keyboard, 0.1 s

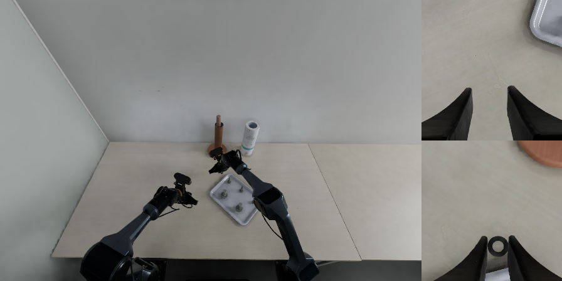R 51 882 553, -19 93 32, 87 1 50, 19. L -121 816 360, 18 89 41, 92 0 -40, 32. Camera 952, 0 75 66, 100 0 0

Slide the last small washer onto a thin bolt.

R> d16 r15 s12 e2 x4
